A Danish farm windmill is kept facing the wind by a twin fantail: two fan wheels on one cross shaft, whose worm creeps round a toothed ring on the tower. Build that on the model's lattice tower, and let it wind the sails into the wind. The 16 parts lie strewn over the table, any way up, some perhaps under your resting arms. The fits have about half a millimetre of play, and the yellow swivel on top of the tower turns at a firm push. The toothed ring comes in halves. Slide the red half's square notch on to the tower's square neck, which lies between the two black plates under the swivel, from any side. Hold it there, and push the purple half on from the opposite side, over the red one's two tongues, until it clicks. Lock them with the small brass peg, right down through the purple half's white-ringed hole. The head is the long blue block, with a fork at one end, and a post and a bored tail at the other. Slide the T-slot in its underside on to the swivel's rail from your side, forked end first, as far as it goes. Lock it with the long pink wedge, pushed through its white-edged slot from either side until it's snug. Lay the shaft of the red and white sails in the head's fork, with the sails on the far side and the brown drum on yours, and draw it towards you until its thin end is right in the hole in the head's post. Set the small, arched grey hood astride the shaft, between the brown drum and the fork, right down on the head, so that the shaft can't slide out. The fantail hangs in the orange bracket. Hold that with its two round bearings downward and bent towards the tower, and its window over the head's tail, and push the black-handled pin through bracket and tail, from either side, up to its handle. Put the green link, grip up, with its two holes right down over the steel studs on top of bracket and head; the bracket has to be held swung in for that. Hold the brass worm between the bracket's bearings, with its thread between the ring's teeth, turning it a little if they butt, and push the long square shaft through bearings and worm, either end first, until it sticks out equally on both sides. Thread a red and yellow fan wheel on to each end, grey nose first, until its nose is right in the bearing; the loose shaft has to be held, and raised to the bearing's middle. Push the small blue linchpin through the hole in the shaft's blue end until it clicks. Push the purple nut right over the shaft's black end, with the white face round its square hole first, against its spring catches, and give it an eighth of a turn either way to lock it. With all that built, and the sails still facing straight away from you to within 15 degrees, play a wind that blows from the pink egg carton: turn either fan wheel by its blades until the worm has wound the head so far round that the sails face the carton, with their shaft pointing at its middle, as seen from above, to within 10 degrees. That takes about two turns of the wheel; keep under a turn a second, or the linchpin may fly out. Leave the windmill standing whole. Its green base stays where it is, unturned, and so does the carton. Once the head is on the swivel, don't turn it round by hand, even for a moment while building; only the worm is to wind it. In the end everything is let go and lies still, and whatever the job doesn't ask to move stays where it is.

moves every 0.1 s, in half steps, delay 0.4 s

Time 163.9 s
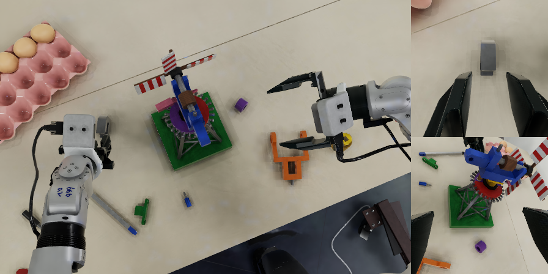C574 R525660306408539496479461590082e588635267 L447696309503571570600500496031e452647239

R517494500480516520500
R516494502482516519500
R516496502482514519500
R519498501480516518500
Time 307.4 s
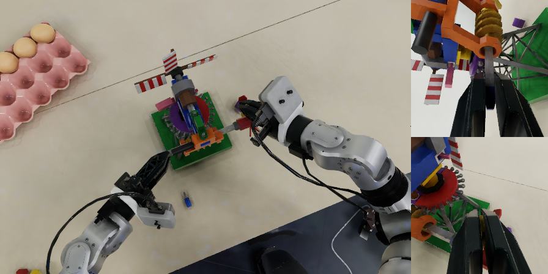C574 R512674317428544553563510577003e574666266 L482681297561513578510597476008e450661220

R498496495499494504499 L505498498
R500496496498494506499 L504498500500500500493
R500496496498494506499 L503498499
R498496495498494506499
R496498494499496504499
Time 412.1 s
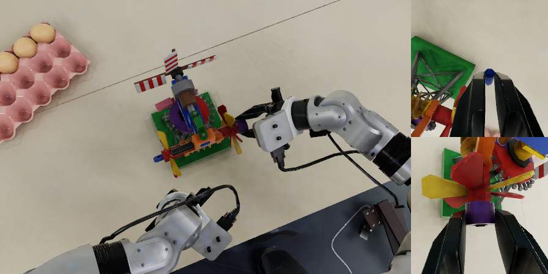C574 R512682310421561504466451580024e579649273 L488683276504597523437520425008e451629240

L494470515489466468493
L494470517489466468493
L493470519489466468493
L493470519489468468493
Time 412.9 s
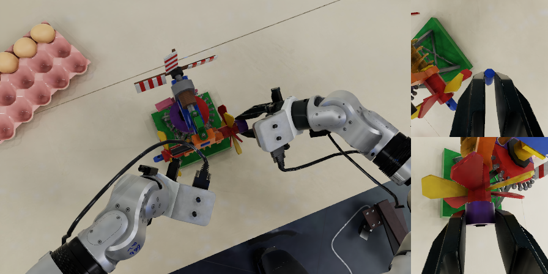C574 R512682310421561504466451580024e579649273 L486676279532594514480521404008e448629235

L487472523489466468493
L487472523489466468493
L488474525489466468493
L488474525489466466493
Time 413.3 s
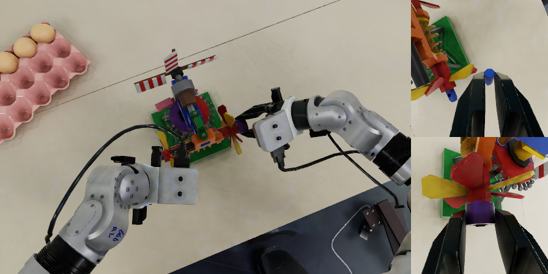C574 R512682310421561504466451580024e579649273 L485673281544589514499516401008e447630234

L487474527489466466493
L489476528489466466493
L489476530489466468493
L486478531489466468493
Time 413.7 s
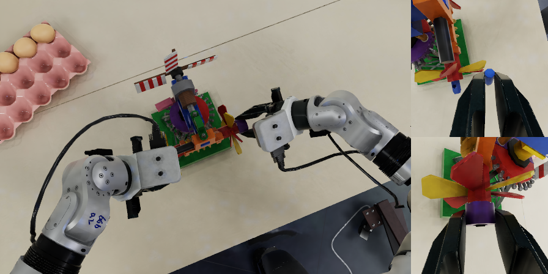C574 R512682310421561504466451580024e579649273 L483670285558580517523504403008e447631234

L485482535489466466493
L483486539489466466493
L482492540489466468493
L481496538492468471493
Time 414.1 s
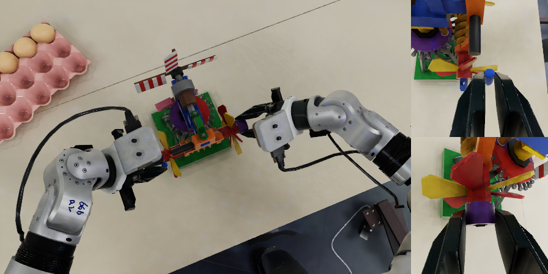C574 R512682310421561504466451580024e579649273 L481668289566571522539492408008e447632234

L485498528494476476493
L489500517499486487493
L495502507501492492493
L499506502502496494493
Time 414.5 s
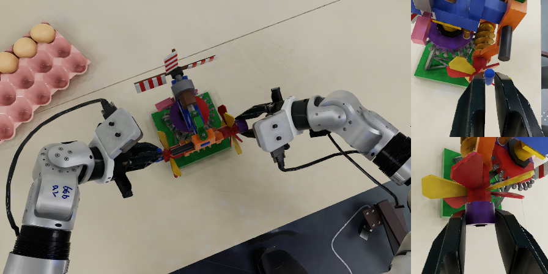C574 R512682310421561504466451580024e579649273 L479668295573561530553477419008e449635237

L501504503502496494493
L500502504504496495493
L503504503504498495493
L503500503
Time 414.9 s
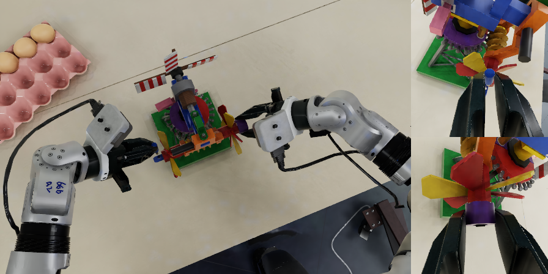C574 R512682310421561504466451580024e579649273 L477670297574557535559470425008e449637238

L503492503
L502490505
L500490504
L500490504
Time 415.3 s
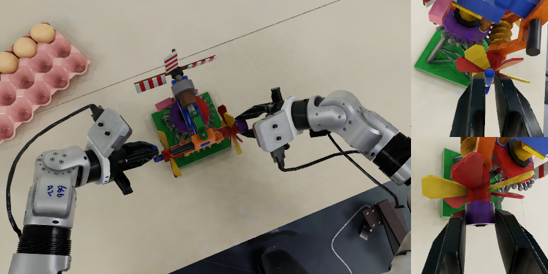C574 R512682310421561504466451580024e579649273 L477673296574556536559469426008e449639237

L500490504
L501492503
L499494502
L499496502
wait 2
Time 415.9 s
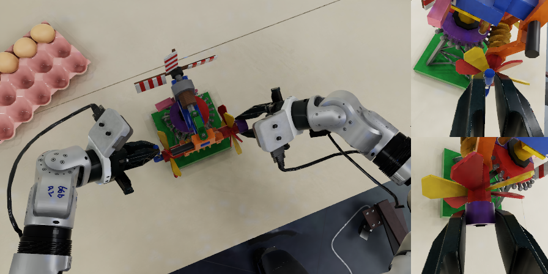C574 R512682310421561504466451580024e579649273 L478672297575555537559470425008e449639237

L498500499
hold
L496502499502500501493
L496504499
L496504499
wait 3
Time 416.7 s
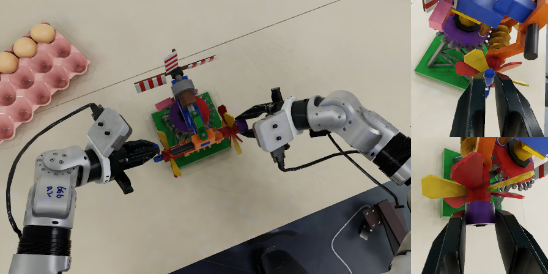C574 R512682310421561504466451580024e579649273 L477672297575554537559470425008e449639237

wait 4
L500502500502500501493
hold
hold
L503500499
L501502498502500501493
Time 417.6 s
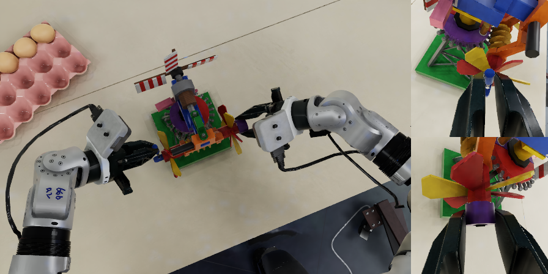C574 R512682310421561504466451580024e579649273 L477672297575554537559470425008e449639237

hold
L500504500
L500502500504500501493
L501504498
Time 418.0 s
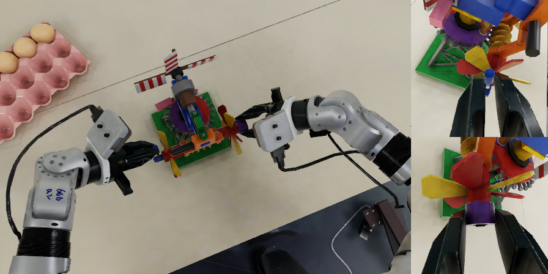C574 R512682310421561504466451580024e579649273 L477673297575554538559471425008e449640236

L503502499
L503504499
L501506498
L503506499
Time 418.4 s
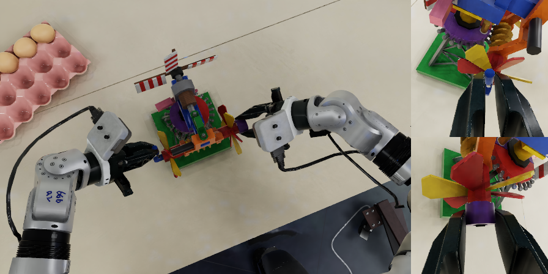C574 R512682310421561504466451580024e579649273 L477673296575554539559472424008e448640236

L501506498
L501506498
L501508498
L501508498
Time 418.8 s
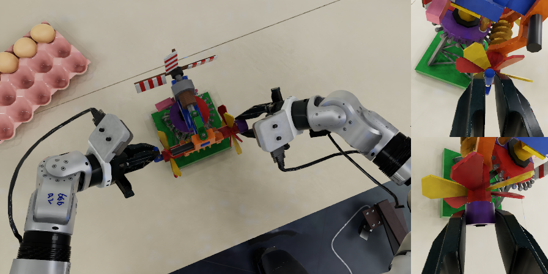C574 R512682310421561504466451580024e579649273 L477674296575554539559473424008e448640235

L501508498
L501510498
L501510496
L501512496
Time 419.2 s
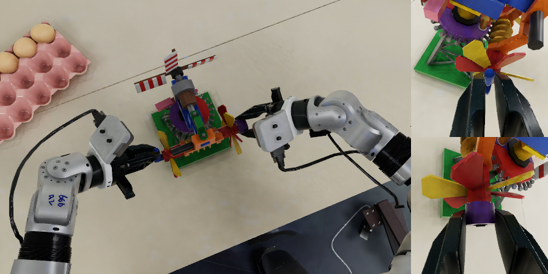C574 R512682310421561504466451580024e579649273 L478675296575554539559473424008e448641235

L501512496496500500493
L500512496
L500514496495500502493
L502512494
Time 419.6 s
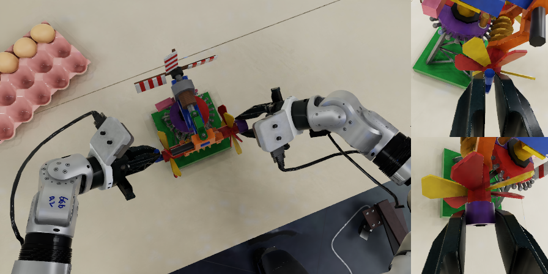C574 R512682310421561504466451580024e579649273 L478676296575553539559473424008e448641235

L500512496
L500512496
L500512496
L500512496
L500512496
L500510496
L500510496
L500508496
L501506498
R500502500500500500531 L501504498
R500502500500500500531 L500500500500500500493
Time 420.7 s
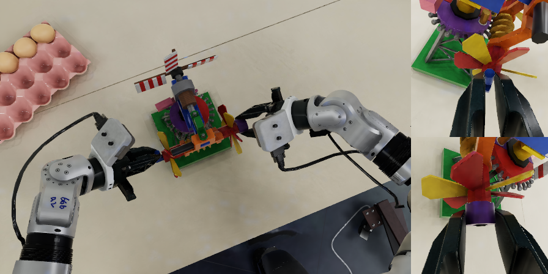C574 R512682310421561504466451580024e579649273 L478677295575554539559473424008e448642235

R500502500500500500525 L500498500501500498531
R502500501500500500506 L498498499500500500531
L499494502503500499522
L500488504
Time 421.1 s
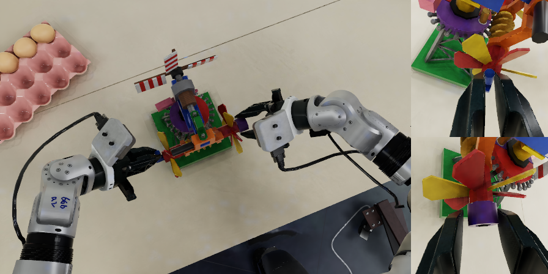C574 R512682310420561504466451580038e579649273 L478677295575554538559473424008e448642235

L502488505
L502488505
L500488504
R520486499 L483476494
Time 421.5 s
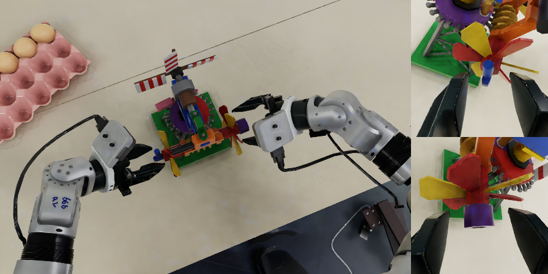C574 R512682309420560504466451580054e579649273 L477679295574556538560471425037e448642235

R539472498 L466464483
R538460491489506511500 L475468475509492488462
R525458486481510523500 L499480476516484476462
R514462486473512530529 L519486479519480467478
R510464491473514532529 L527482487524480464500
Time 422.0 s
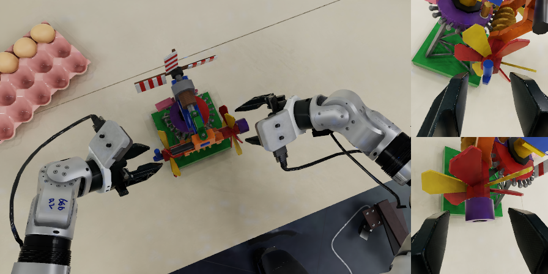C574 R514681310421561504466451580054e580648272 L475677294574556538560473425038e447642233

R511466494473516532517 L526480488526478465500
R518470498471518530500 L524482488526478465500
R519466496473516530500 L522480487525476467500
R520464497475516533500 L520480486524476466500
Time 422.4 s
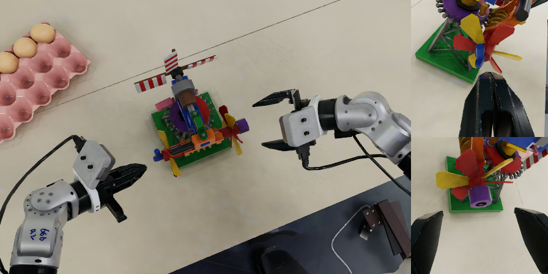C574 R520676308415553503477458588072e586646269 L474675289575544549564470429000e444642224

R526462495475516533500 L526484504518482475500
R527458495476516534500 L533486521515488482500
R529454496479514533500 L524494520508494490500
R527456497482512531500 L510500506
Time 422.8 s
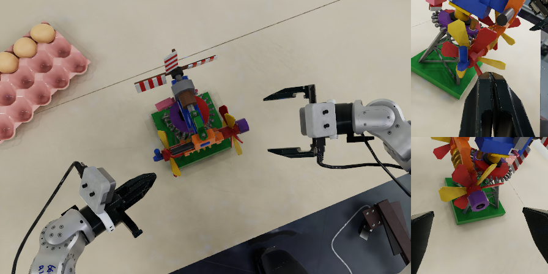C574 R523672307408538504493472596082e589646265 L477675285574522564567465435000e444647216

R520462499486510525500 L503504499
R517468500490508520500 L503504497
R515474499492506514500 L505504498
R513478499493506512500 L505504498
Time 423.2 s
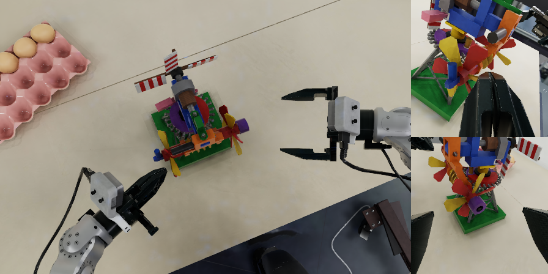C574 R530666306403520510508489599082e593644261 L481673288570509571568464437000e445650214

R511480498494504510500 L503504497
R511482498496504511500 L503502499
R511484498496504511500
R511484498494504510500
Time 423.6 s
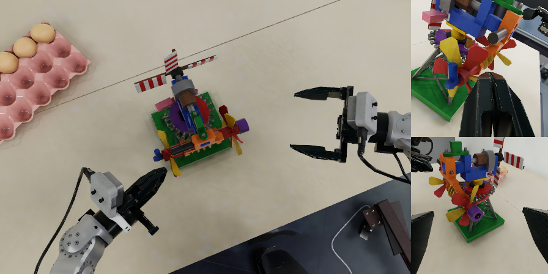C574 R532663306402512514513495599082e594643259 L482673288570509571568464437000e445650214

R507488498495502507500
R503492499
hold
hold
